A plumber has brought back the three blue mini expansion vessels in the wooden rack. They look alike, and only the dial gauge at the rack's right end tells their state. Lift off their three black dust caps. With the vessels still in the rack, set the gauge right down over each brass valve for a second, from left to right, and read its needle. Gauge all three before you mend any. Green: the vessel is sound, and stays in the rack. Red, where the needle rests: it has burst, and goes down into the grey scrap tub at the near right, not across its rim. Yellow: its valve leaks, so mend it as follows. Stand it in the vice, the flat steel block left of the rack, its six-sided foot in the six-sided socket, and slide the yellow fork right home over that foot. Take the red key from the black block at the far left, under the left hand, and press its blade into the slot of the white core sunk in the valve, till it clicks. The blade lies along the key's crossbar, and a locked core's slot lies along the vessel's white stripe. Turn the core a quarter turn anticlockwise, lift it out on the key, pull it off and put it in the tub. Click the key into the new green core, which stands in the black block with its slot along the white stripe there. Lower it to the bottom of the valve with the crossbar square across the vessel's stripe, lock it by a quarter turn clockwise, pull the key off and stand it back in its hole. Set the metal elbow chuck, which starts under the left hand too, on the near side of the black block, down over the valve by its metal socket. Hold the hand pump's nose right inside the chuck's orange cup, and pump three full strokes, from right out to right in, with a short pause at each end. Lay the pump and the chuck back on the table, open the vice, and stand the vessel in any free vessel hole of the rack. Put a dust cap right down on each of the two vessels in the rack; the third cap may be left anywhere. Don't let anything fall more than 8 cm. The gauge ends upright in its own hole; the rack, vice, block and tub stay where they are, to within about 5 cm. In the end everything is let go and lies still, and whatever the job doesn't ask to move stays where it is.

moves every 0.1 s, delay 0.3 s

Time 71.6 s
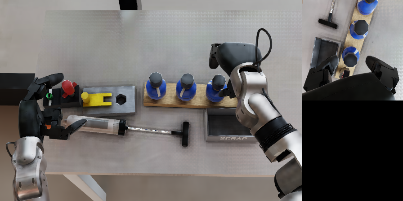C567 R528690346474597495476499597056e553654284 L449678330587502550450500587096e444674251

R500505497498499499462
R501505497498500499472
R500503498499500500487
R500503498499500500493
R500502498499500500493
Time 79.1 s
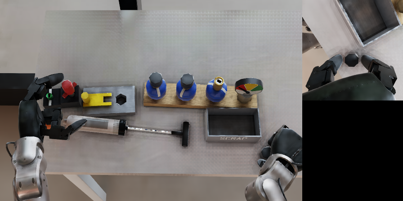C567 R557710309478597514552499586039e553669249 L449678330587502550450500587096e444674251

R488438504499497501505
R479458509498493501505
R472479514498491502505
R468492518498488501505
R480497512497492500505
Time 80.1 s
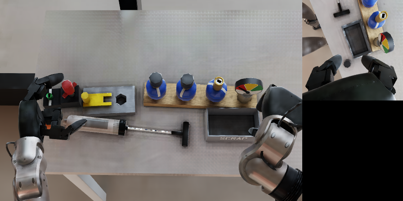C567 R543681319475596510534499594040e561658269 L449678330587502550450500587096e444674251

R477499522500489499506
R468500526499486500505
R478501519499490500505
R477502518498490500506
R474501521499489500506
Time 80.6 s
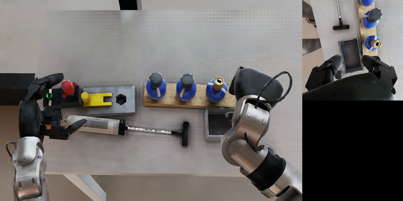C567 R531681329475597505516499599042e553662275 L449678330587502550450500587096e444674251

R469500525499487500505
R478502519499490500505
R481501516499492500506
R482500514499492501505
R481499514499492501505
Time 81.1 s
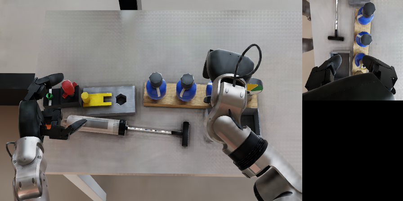C567 R520681338475597500499500600043e545661282 L449678330587502550450500587096e444674251

R485499512499493501505
R489499509500496501505
R490499507500496501505
R490500507500497501505
R490500507500497501500
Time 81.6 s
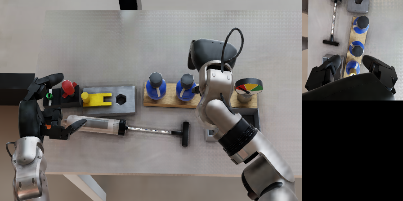C567 R514682343476597496489501599044e540659286 L449678330587502550450500587096e444674251

R493502505
R495503503
R496504502
R496503501
R497501501
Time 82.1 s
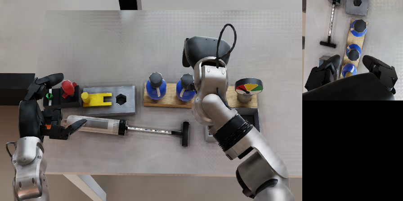C567 R512684345476597495486501599045e538658287 L449678330587502550450500587096e444674251

R496499501
R496499501
R496498501
R496498501
R497498501
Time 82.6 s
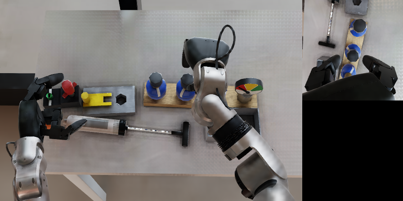C567 R511685346476597496486501599045e538658287 L449678330587502550450500587096e444674251

R498498501
hold
hold
hold
hold
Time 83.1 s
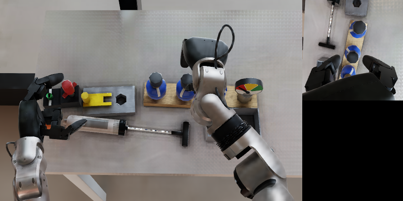C567 R511685346475597495485501599045e537658287 L449678330587502550450500587096e444674251

hold
R500506499
R501511499
R501514499500499500500
R501511499
R500509499
R500509498
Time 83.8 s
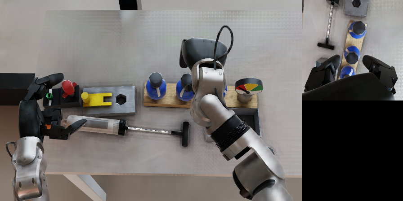C567 R510686346475597496485500599045e537659287 L449678330587502550450500587096e444674251

R501511498
R501511498
R501511499
R501508499
R501506498
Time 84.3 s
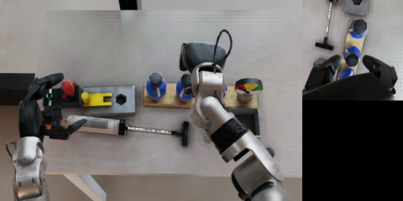C567 R510690346475597496484500599045e536660286 L449678330587502550450500587096e444674251

R501504498
R500503498499500500470
R500502499499500500470
R500502498499500500477
R500502499499500500490
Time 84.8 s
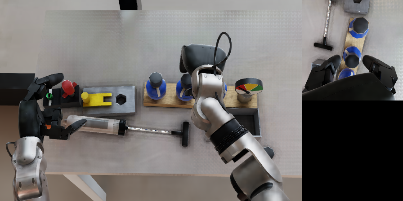C567 R511692346475597496484500599043e536660286 L449678330587502550450500587096e444674251

R500501499500500500493
R500501499500500500493
R500501499500500500493
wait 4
R501495499
R500488499
R500482500
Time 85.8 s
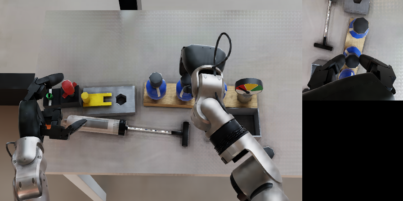C567 R511692346475597496484500599027e536660285 L449678330587502550450500587096e444674251

R501479502
R500477504
R500477504
R501480503
R504483502
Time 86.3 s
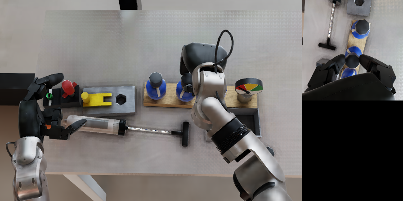C567 R511688345474596493484503599027e537660286 L449678330587502550450500587096e444674251

R507487500
R510489499502501499490
R520492494502502500490
R531495489502504500490
R525494492502503500490
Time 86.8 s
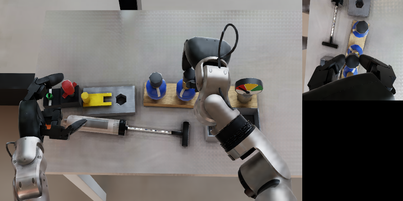C567 R512683344475596494484502599027e540658286 L449678330587502550450500587096e444674251

R524491493503503501490
R529492491503503501490
R539493487503504500490
R537491487503503501490
R537491487503503501490
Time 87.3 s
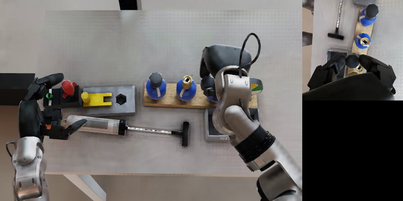C567 R523683339475597494488503599027e548660281 L449678330587502550450500587096e444674251

R537491487503504501490
R524491493504503501490
R524491494504502501490
R530492492503503501490
R540493487503504500490
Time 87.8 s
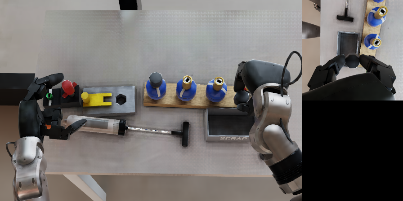C567 R539683331475597495494504600027e559660271 L449678330587502550450500587096e444674251

R526491494504503500490
R526496495504503500490
R529503493504503500490
R537508488503504500490
R529517494503503500490
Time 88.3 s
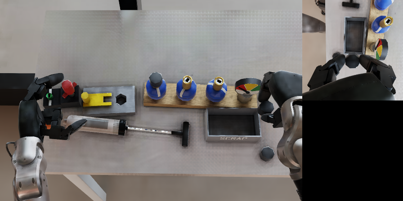C567 R550683325474597496497503600027e564659262 L449678330587502550450500587096e444674251

R519525499503502500490
R513534501503502500490
R509537500
R506535500
R505529500
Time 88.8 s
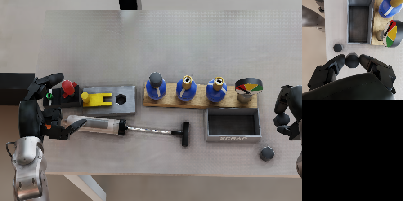C567 R560691321473596499500501600027e565659255 L449678330587502550450500587096e444674251

R505520501
R504515502
R504513502
R504512502
R504509501
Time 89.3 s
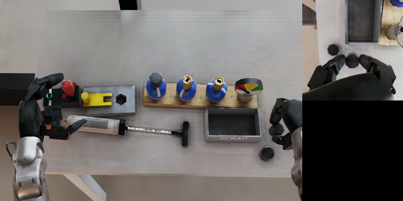C567 R560705321473596499501501600027e562663255 L449678330587502550450500587096e444674251

R504507501
R503506502
R503507502
R503507502
R504505501
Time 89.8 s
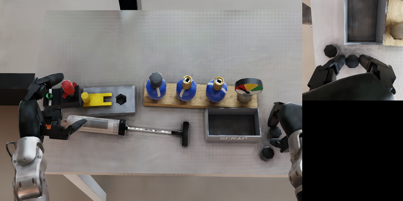C567 R560710320473596499501501600027e561664256 L449678330587502550450500587096e444674251

R504502502
R503500502
R503499501
R503499501
R503499501
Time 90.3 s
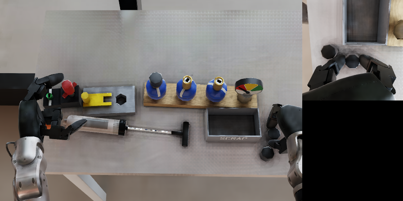C567 R561713321474596500501501600027e560664257 L449678330587502550450500587096e444674251

R503499501
R503499501
R503499500
R502499500
R502499500
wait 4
